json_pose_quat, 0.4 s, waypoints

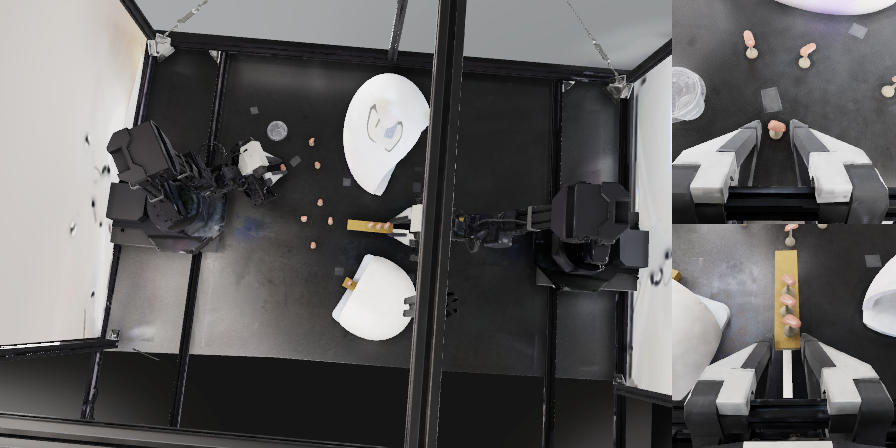R 3 -32 38, 1 80 -60, 100 0 1, 23. L 126 246 29, 38 -66 -65, -86 -51 1, 23. Camera -212 64 1488, 15 2 -99, 10 -100 -1
{"right": {"position": [0.003, -0.032, 0.038], "rotation": [0.312, -0.630, -0.634, -0.321], "gripper": 0.023}, "left": {"position": [0.126, 0.246, 0.029], "rotation": [0.212, 0.788, -0.450, 0.363], "gripper": 0.023}}

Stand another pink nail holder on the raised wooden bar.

{"right": {"rotation": [0.313, -0.629, -0.635, -0.321], "gripper": 0.000}, "left": {"position": [0.129, 0.242, 0.032], "rotation": [0.220, 0.783, -0.449, 0.369], "gripper": 0.000}}
